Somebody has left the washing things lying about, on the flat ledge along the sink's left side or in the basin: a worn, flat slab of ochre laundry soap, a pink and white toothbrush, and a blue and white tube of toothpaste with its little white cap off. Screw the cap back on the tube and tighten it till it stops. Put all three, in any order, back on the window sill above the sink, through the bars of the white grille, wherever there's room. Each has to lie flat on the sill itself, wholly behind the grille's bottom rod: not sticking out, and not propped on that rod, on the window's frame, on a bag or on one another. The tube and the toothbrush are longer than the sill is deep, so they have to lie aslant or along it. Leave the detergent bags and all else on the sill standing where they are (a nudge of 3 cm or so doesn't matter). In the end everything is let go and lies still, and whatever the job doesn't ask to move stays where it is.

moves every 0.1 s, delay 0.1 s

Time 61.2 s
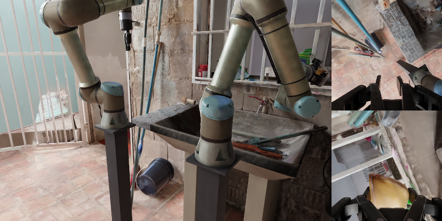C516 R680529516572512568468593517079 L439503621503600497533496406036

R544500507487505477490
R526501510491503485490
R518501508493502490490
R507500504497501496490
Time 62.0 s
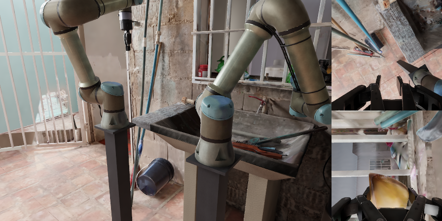C516 R696529519578501563498600501079 L439503621503600497533496406036

R503498505498501499490
R505497510495502499490
R509497516492503499490
R511497518492503499490
R513497520492503499490
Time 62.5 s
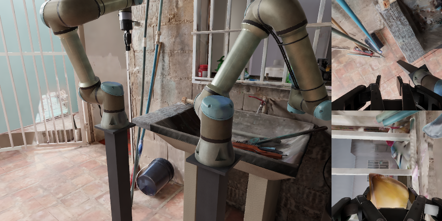C516 R698529523580505560498600495079 L439503621503600497533496406036

R513497520492503499490
R510498521492502499490
R509499521493501500490
R508500522495498502490
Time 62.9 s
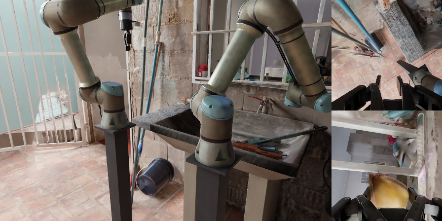C516 R702528530582510557499599485079 L439503621503600497533496406036

R509501522496495504490
R509502521497490509490
R509503521497488513490
R510503516497489519490
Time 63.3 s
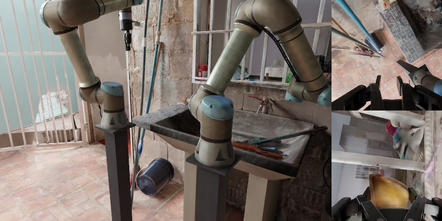C516 R705530538576519563492598480079 L439503621503600497533496406036

R510505513496491521490
R509506507494495523490
R508508506494499523490
R507510504493503523490
